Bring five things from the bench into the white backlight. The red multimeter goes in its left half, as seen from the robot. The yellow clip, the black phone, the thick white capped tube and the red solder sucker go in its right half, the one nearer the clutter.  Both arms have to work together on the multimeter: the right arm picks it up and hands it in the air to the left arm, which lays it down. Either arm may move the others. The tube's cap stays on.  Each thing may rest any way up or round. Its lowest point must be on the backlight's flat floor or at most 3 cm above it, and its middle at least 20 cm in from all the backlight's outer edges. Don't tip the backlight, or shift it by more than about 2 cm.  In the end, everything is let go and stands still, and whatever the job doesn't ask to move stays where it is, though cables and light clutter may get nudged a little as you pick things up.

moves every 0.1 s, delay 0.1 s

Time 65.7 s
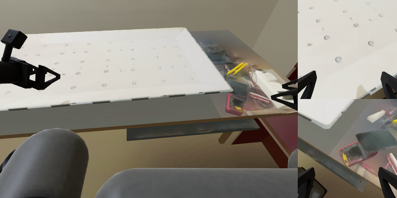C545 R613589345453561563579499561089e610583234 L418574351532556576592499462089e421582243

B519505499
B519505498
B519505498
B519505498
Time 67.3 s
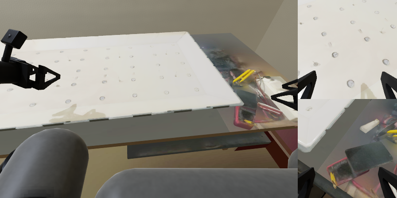C547 R610590344453561563579499561089e607585233 L415576351532556576592499462089e418584242

B514504499
B509503499
B505502500
hold
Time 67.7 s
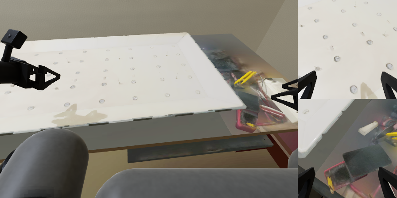C546 R616588344453561563579499561089e613582233 L421573351532556576593499462089e423581242

hold
hold
hold
R499511493498497499460
R498522487497493497460
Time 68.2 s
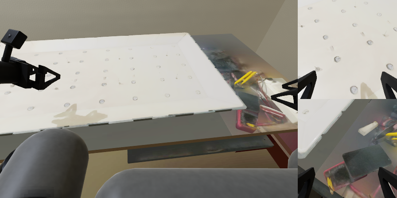C546 R615588344452562563579498562082e613582233 L421573351532556576593499462089e423581242

R499538478495489496460
R500547474493487495476
R499548473493487495492
R497544475494488496500
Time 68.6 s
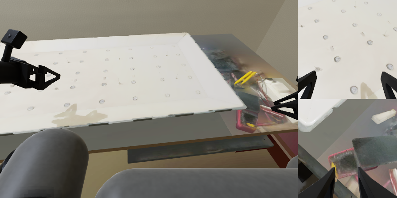C546 R615604335447569549566497575030e612582227 L421573350532556576593499462089e423581242

R499531482495492497500
R500522487496495498500
R500510494498497499500
R500504498
